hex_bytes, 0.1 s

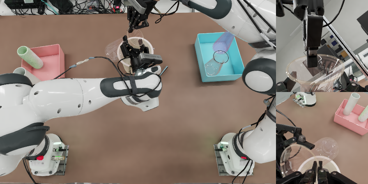R -50 650 558, -49 83 -25, -61 -12 78, 3. L -43 681 535, -23 -14 96, 75 61 27, 86. Camera 1057, -2 94 35, 100 2 0

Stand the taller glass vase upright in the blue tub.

7FD803800800800800FEE800800800800800800000
